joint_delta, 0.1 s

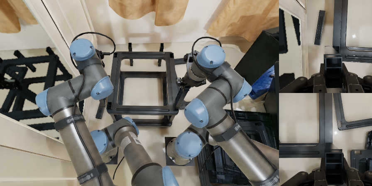R joints -48 -41 -123 -96 82 40, 259 -214 557, 21 0 -98, 1 -100 0, 27. L joints -60 -44 -122 -93 91 27, 259 222 565, 17 11 -98, 6 -99 -10, 27. Camera -145 -7 1245, 47 3 -88, 2 -100 -2

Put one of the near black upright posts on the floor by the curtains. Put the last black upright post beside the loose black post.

R499495516490500499474 L422477512527588405474
